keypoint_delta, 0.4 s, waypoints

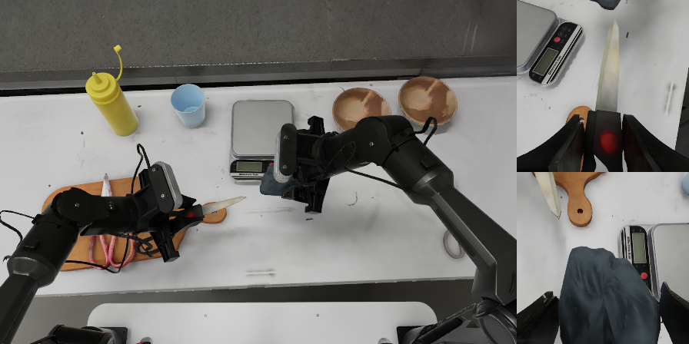R 46 679 285, -50 86 13, 5 -12 99, 74. L -127 707 222, 64 72 26, 35 2 -94, 27. Camera 863, -1 92 39, 100 1 0

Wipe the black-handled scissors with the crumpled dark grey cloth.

R501497493496490530490504450 L500500500490500526509501475
